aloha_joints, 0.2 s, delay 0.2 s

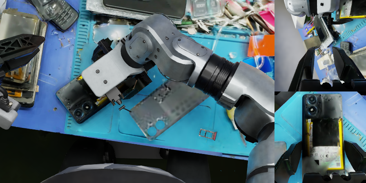R joints -60 -20 61 12 -5 13 71, 190 43 12, -33 44 -84, 80 59 -1, 74. L joints -29 113 -44 -17 15 -42 9, 225 144 164, 40 -73 -55, -32 45 -83, 31. Camera 153 5 697, 2 -2 -100, 2 -100 2
[-0.500, 1.978, -0.766, -0.301, 0.265, -0.730, 0.160, 0.38, -1.055, -0.358, 1.070, 0.215, -0.086, 0.232, 1.231, 0.91]

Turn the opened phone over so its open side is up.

[-0.500, 1.977, -0.766, -0.301, 0.265, -0.728, 0.158, 0.37, -1.052, -0.357, 1.075, 0.232, -0.088, 0.229, 1.214, 1.00]
